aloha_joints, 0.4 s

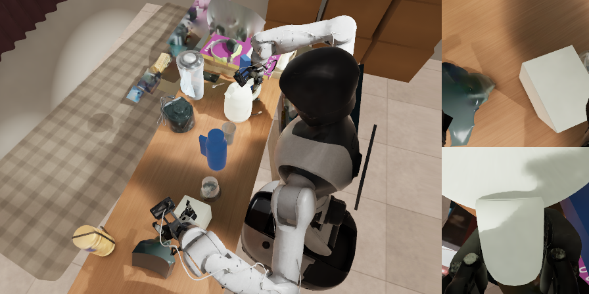R joints -98 47 103 -106 29 -30 64, 373 -331 166, 5 7 -100, 81 -58 0, 38. L joints 113 -30 -160 -117 -7 -18 -81, 355 449 278, 73 -30 -61, -38 -93 0, 120. Camera 89 596 1165, 23 -45 -86, -89 -45 0
[1.968, -0.525, -2.800, -2.038, -0.126, -0.311, -1.415, 1.00, -1.710, 0.813, 1.789, -1.852, 0.503, -0.519, 1.125, 0.31]

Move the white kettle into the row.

[1.968, -0.525, -2.800, -2.038, -0.126, -0.311, -1.415, 1.00, -1.686, 0.826, 1.796, -1.849, 0.545, -0.517, 1.159, 0.12]
